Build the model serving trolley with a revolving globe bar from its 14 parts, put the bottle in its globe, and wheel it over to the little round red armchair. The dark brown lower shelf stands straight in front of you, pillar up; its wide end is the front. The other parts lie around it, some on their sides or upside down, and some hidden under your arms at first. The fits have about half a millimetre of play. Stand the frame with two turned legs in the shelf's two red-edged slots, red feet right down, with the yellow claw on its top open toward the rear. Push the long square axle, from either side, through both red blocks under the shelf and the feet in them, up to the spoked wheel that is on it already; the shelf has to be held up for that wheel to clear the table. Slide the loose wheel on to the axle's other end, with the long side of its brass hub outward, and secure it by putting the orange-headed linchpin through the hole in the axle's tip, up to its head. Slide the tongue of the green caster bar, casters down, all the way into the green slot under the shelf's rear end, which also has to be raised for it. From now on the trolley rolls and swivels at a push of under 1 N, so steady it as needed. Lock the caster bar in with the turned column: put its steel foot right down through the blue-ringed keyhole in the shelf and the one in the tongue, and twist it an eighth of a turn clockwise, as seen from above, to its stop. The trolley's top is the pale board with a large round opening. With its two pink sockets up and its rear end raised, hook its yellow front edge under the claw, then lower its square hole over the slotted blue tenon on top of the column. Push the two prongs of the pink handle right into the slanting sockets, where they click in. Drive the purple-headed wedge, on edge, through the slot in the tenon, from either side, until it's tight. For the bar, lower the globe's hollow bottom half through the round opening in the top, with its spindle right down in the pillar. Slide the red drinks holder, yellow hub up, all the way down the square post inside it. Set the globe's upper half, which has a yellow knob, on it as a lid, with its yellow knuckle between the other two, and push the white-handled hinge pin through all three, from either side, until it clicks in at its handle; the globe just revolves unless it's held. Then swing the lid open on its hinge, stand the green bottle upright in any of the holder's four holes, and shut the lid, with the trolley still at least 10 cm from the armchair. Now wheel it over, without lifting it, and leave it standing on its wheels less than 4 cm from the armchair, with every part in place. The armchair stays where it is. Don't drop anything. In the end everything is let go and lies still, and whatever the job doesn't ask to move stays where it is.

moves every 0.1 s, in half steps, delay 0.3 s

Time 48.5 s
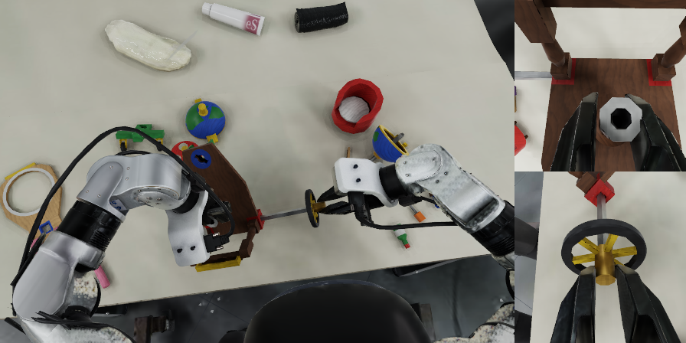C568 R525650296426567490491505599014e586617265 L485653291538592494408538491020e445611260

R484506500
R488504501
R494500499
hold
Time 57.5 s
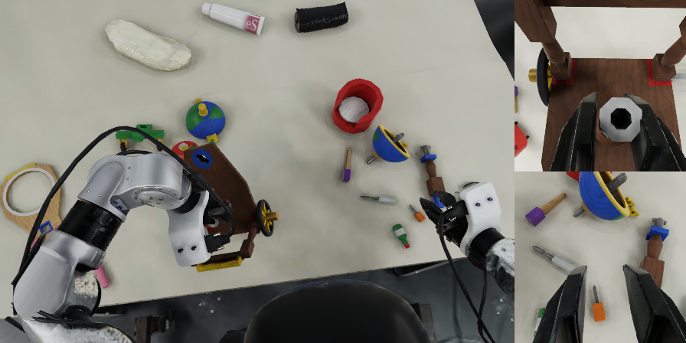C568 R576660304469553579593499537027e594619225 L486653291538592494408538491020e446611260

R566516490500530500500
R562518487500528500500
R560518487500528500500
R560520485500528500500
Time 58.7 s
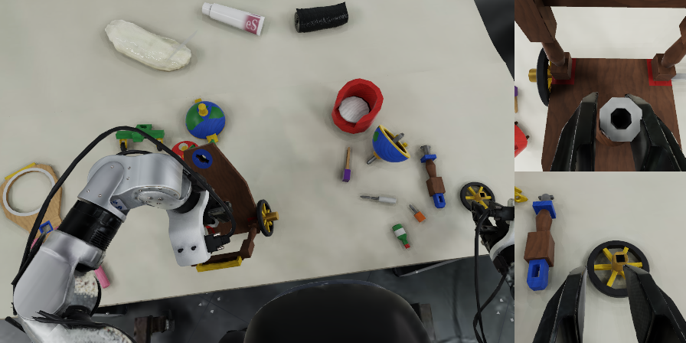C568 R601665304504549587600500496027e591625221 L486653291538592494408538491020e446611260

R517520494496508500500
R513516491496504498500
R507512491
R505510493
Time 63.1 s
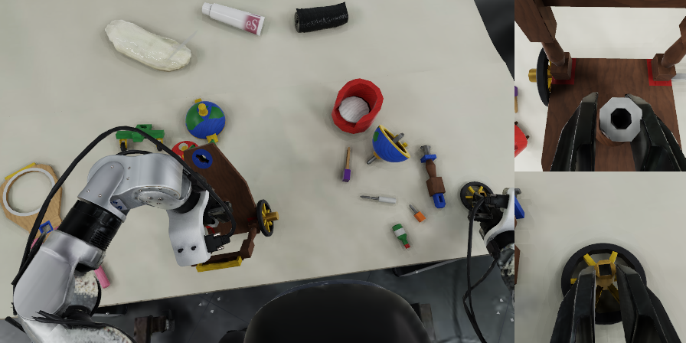C568 R605672310508551586600500491014e591630229 L486653291539592494408538490020e445611260

R460436530513476493490 L509478505493472493490
R455440525513472491490 L512476503491472491490
R449438526515468490490 L514474504489470489490
R457450521513474491490 L510478501491474491490
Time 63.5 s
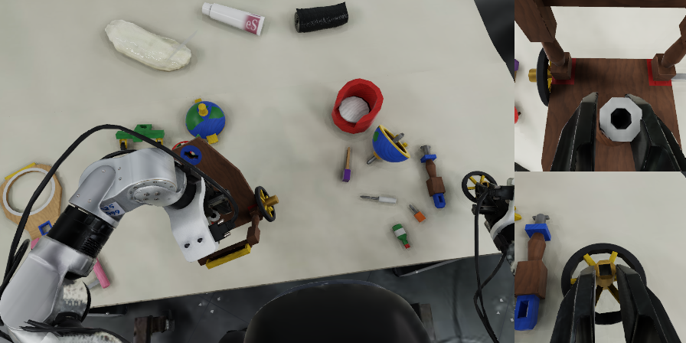C568 R601662312501548588600498500014e593626229 L487649293543590499414541470020e444609258

R456448519515472490490 L512478501491474489490
R445442520518468488490 L514476502489470487490
R458450517516474488490 L512480503491476489490
R452454513514472487490 L512480501489474489490
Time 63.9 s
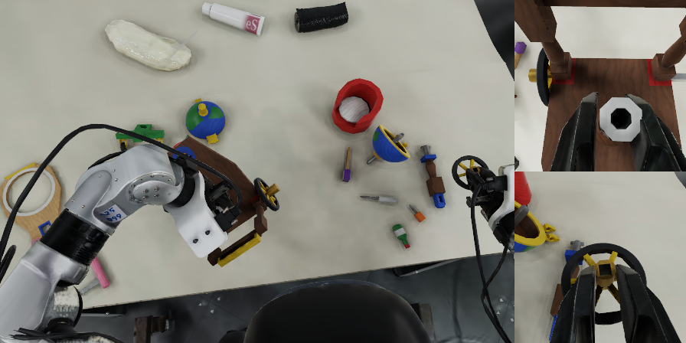C568 R593655316488543589598493517014e594623230 L488646293547588501422542454020e442608256

R445452510516468484490 L514478502487470486490
R431444508518462482490 L516476500484464484490
R429448504518460480490 L518478498482464482490
R430454500518460480490 L518480498480464484490
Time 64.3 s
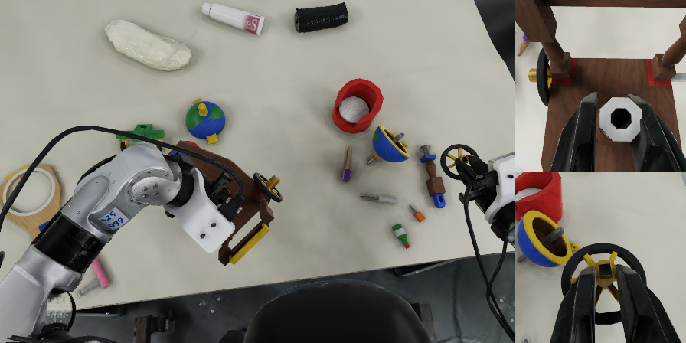C568 R584648318475538589593485533014e595621232 L490643293552585502433543439020e441607254

R430458496518460480490 L518482498480464484490
R431466490517460478490 L518488500480464484490
R431468486517460478490 L516490502480464484490
R434474482517460478490 L516494502480464486490
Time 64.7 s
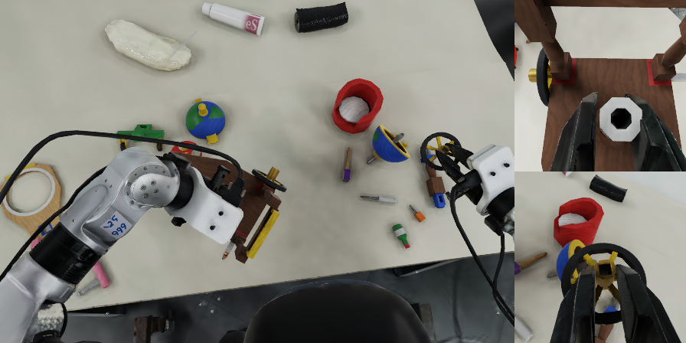C568 R572640319457534584580471552014e596618234 L493640292560580505453540421020e440605252

R436476480517462476490 L514498502480464486490
R438482477515462476490 L512504501479462488490
R440484475515462476490 L512506503481462488490
R445490473515462476490 L509512505481462490490
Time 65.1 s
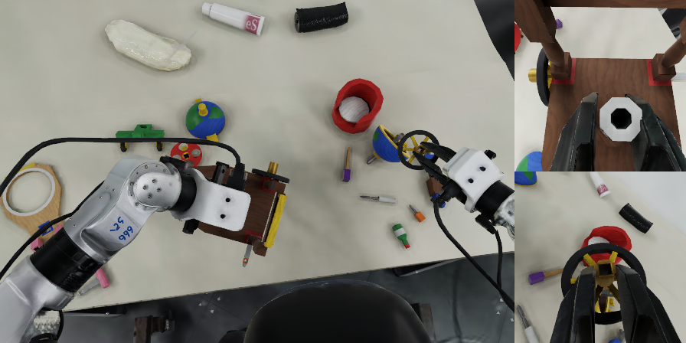C568 R561636316442533575561457566014e596615236 L496639292565575508475531408020e440605251

R447494472517464474490 L509516507481462490490
R449498468517464474490e499498510 L507520511483460490490
R451500468517464474490e499498510 L509522511485460490490
R457502469517464474490 L506526517487460490490
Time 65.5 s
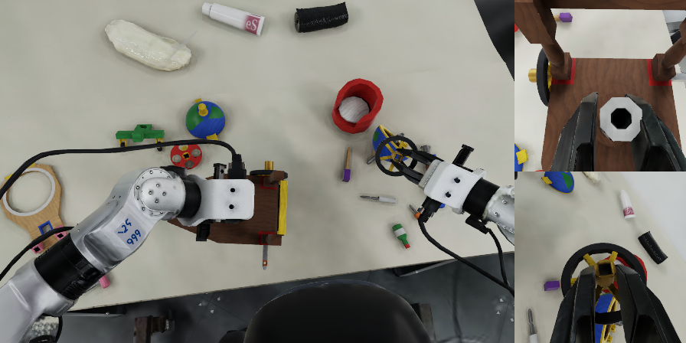C568 R551634312432537563537443574014e596613238 L498640293568572514499520402020e439605251

R460508465515464474490 L506528519489460491490
R464510466515466474490 L503528525491460491490
R464512466517466474490 L503528529495458491490
R468514466517466472490 L500528534497458490490
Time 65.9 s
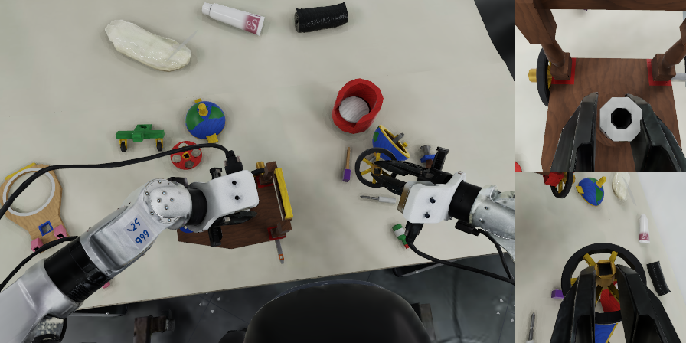C568 R543634306426544551510432573014e596612240 L500645295567570524525510404020e440607251

R472518467517466472490 L498528538499458490490
R476522467517466472490 L495524540501458488490
R478524467517468472490 L493520543503458488490
R482526468517468472490 L497508530503472492490
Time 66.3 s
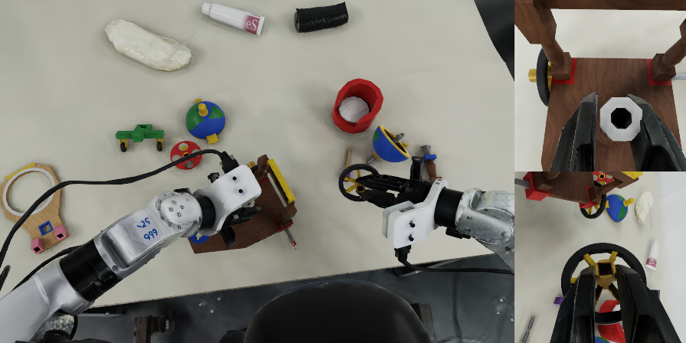C568 R537636301424551541487427567014e596610242 L501650298564568535546503411020e440611252

R484526468519468472490 L500498518504488496490
R487528472519468472490 L499492508504496498490
R489528473519468472490 L501492506
R491530475519470472490 L501492506
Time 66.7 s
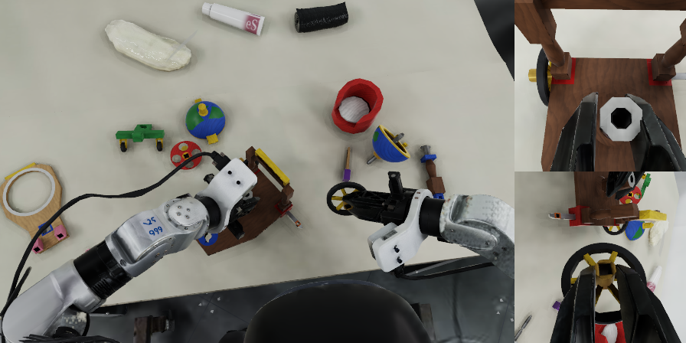C568 R533640295426560532462424553014e596609244 L499656304557566549566499425020e441616253

R491530475519470472490 L502492504
R493530477519470472490 L502494504
R494532479519470472490 L502496502
R496532481521470474490
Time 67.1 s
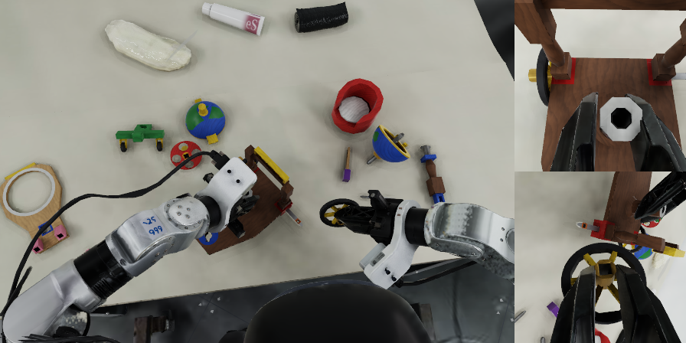C568 R531645290433570525438428531014e595609247 L499656305556566550567499426020e441616253

R496532483521470474490
R498532486521470474490
R497530488521468474490
R499530490523468473490
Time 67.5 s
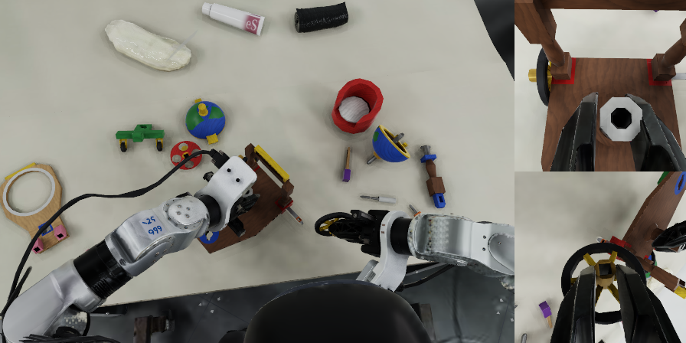C568 R530649287441577523422438509014e595612250 L500655305557565551567499426020e441616253

R499530490523468474490
R499530492523470474490
R499530494523470474490
R496528498525468475490
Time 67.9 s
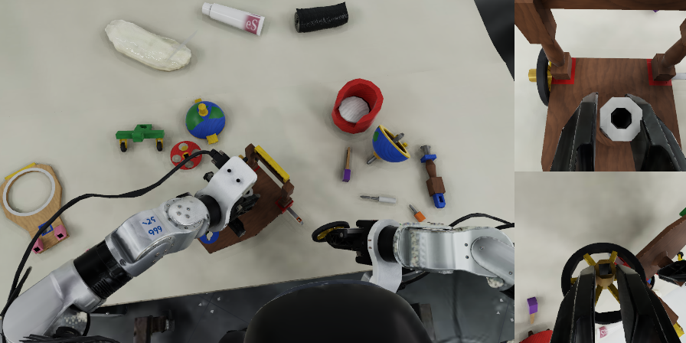C568 R529654285449583524414451485014e593615253 L500655305557565551567499426020e441616253

R496528500525468475490
R496526502525468475490
R496526502523468474490
R494524503523468476490
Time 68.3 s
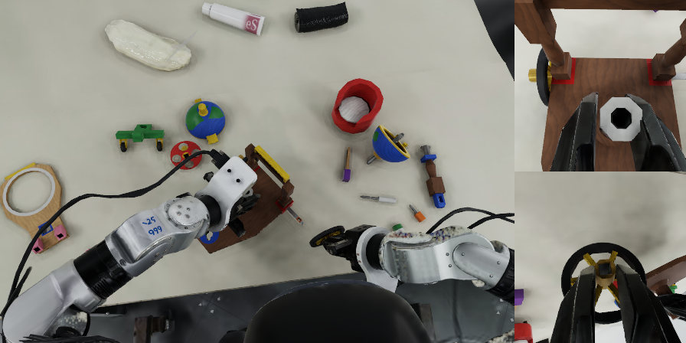C568 R529659285457586528413468463014e591618256 L500655305557565551567499426020e441616253

R491524507523468476490
R495516505516478484490
R495512507509488489490
R493508509505492493490e484518512
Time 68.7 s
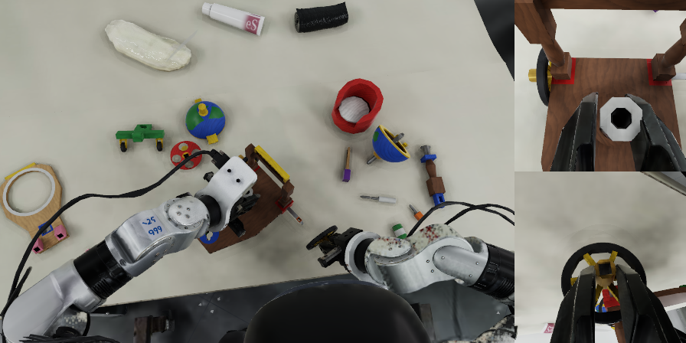C568 R528663285463587533419487443014e588622260 L500655305557565551567499426020e441616253

R486506513505492495490e480518516
R488504515505492495490
R490502517507494495490
R489504511505494495490
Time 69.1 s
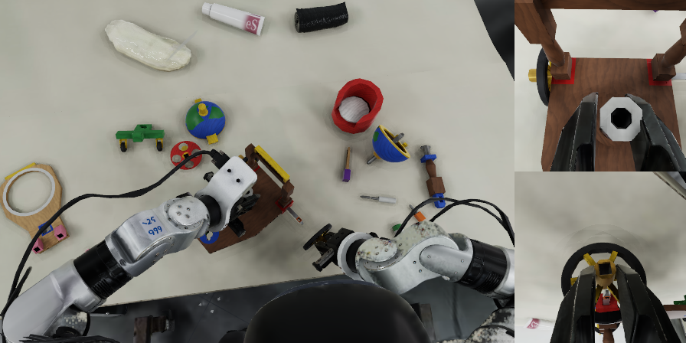C568 R527665286466587535423496436014e585624262 L500655305557565551567499426020e441616253

R491504505502496496490
R496502504
hold
R496498502
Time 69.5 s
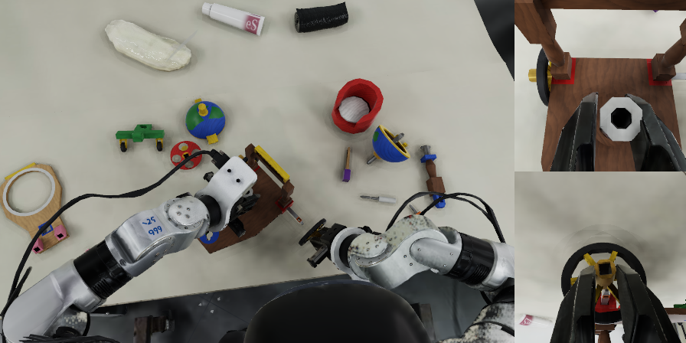C568 R525665289467587536426500433014e583626265 L500655305557565551567499426020e441616253

R496498500
R496500500
hold
hold
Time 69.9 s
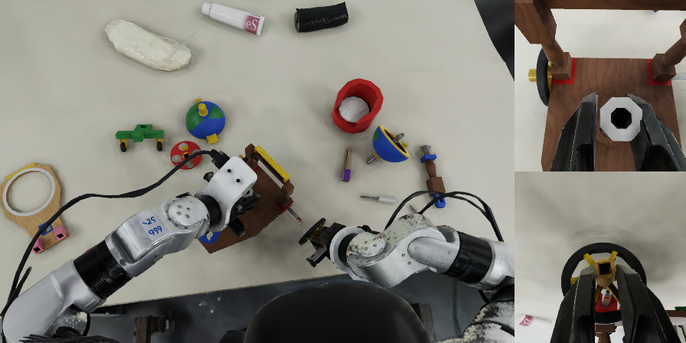C568 R525665289468587536426501432014e582626265 L500655305557565551567499426020e441616253

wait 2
R494496503500500502490
R489494505500502504490
R491494505
R494498503
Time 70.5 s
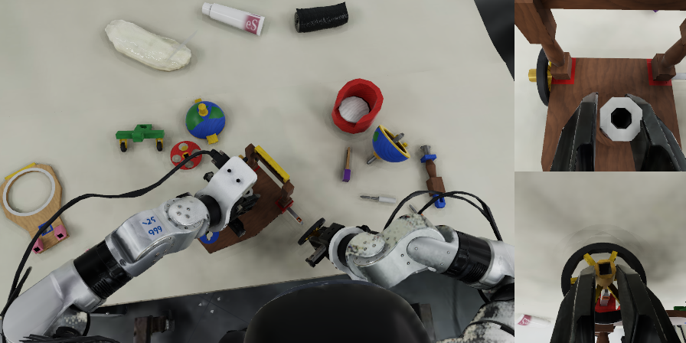C568 R524666289468587536427501432014e582626265 L500655305557565551567499426020e441616253

R494498503498502502490
R494500501
hold
hold
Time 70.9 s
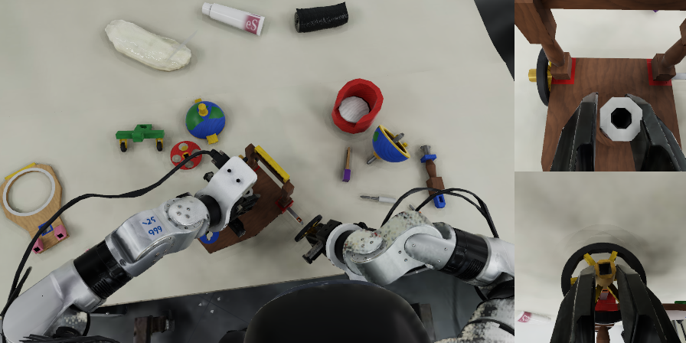C568 R523665290466587537426500432014e581626266 L500655305557565551567499426020e441616253

hold
hold
R496500502
R494500503
R493500505
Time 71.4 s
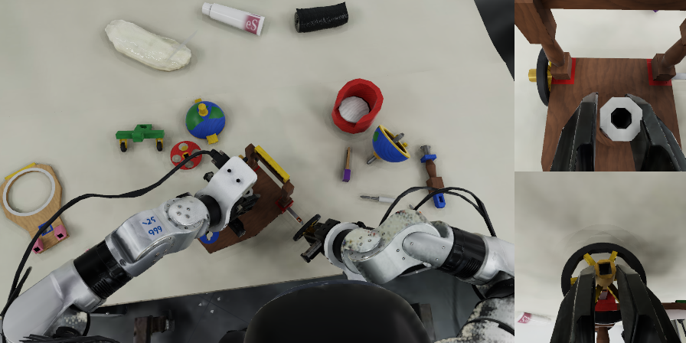C568 R522665290466587537426500433014e580626267 L500655305557565551567499426020e441616253

R493500507
R493500507
R495502507
R495502507
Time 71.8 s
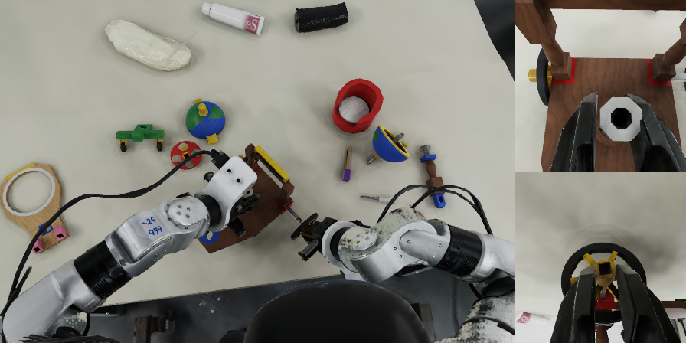C568 R521664291466587537426499433014e580626268 L500655305557565551567499426020e441616253

R495502507
R493500507
R493500509
R493500509
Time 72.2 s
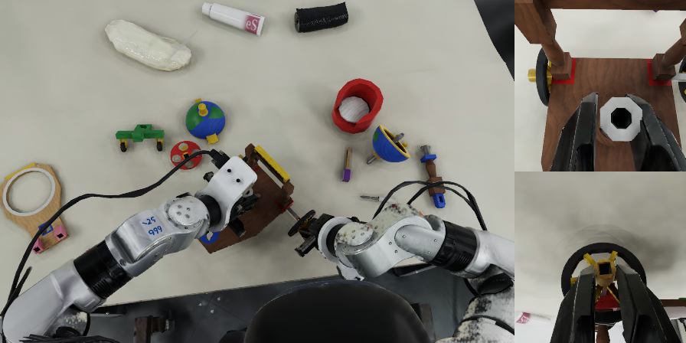C568 R520665292466587536426499433014e578626269 L500655305557565551567500426020e441616253

R495500507
R495500507
R493500509
R493500509
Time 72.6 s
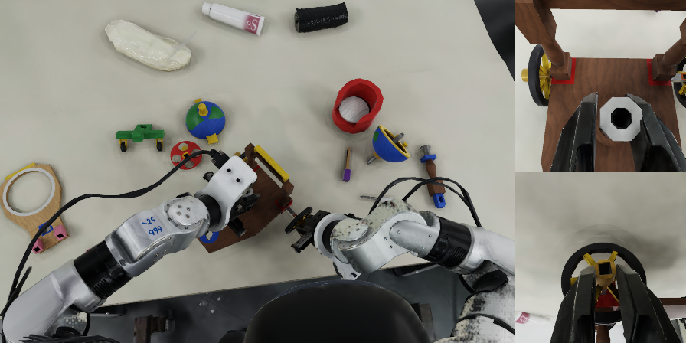C568 R519665294467587536426499433014e577627270 L499655305557565551567500426020e441616253

R493500509
R493500509
R493500509
R493500509
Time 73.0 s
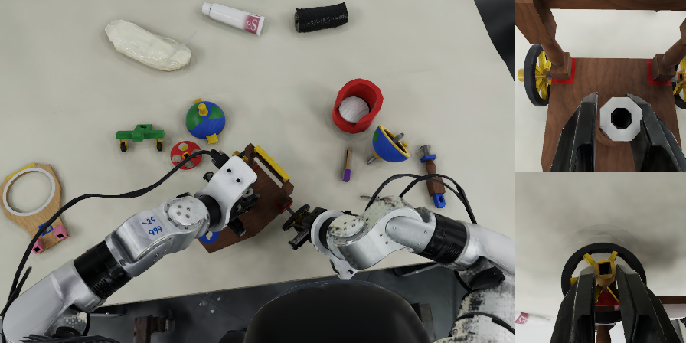C568 R518665295467587536426499433014e576627271 L499655305557565551567500426020e441616253

R493500509
R493500509
R493500509
R493500509
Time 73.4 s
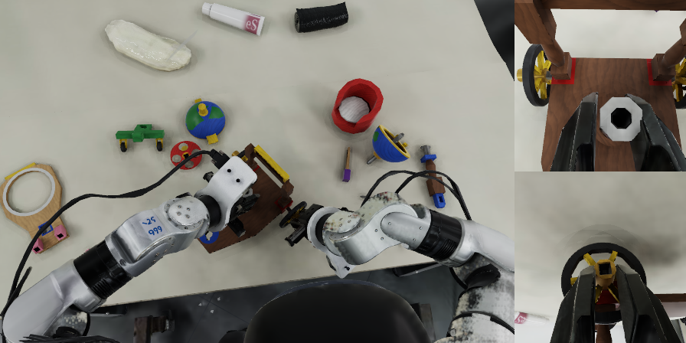C568 R516665296466587536426499433014e574627272 L499655305557565551567500426020e441616253

R495500509
R497500508
R500498504
R500498502
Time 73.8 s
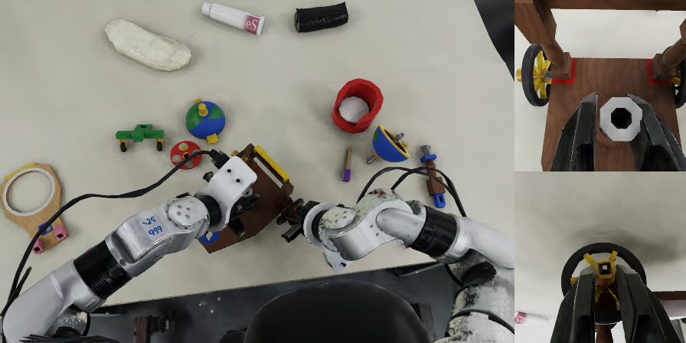C568 R515665298466587536426499433014e573627273 L499655305556565551567500426020e441616253

hold
R500498502505498505490
R500498500509498507490
R502498502511498509490
R502498502511500507490
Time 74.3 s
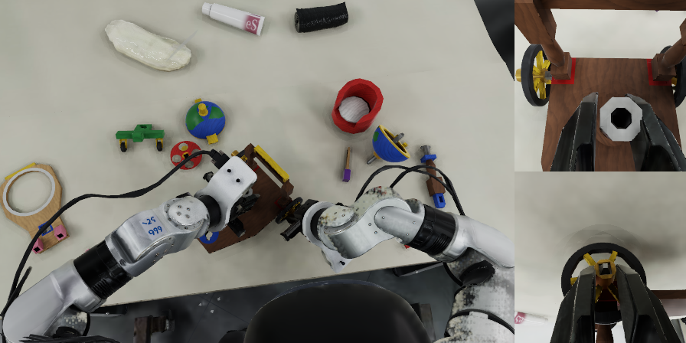C568 R515665298466587536426499433014e573627273 L499655305556565551567500426020e441616253

R504498500507500505490
R504498498
R506498497
R509498493
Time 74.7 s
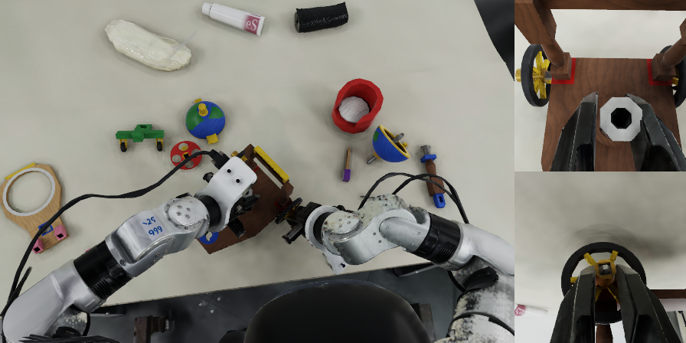C568 R514665298462583540426499433014e574628271 L499655305556565551567500426020e441616253

R511498491
R511500489
R511502489 L496500504
R512502487 L494500503
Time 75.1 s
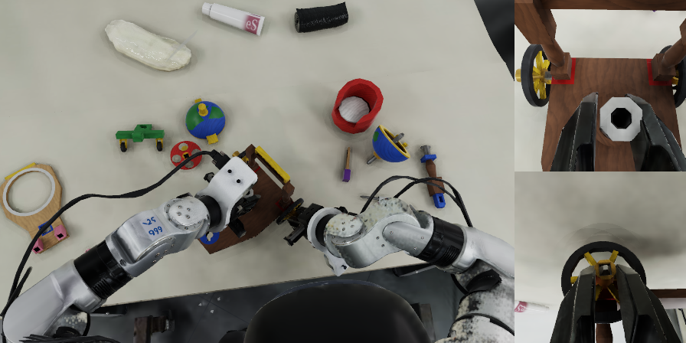C568 R515665298461583541426499433014e576628270 L500655305557565550566499425020e441616253

R509500493 L496500502
R505500495
hold
hold
